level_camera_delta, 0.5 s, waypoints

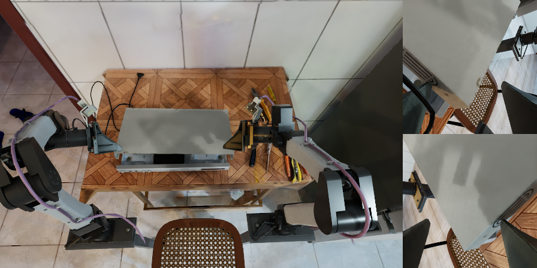R 118 736 357, -88 41 25, 48 73 48, 87. L -288 723 340, 89 36 29, 46 -74 -49, 87. Camera 856, 1 88 47, 100 -1 0

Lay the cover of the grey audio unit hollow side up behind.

R471411513513487507499 L536411532505501489500
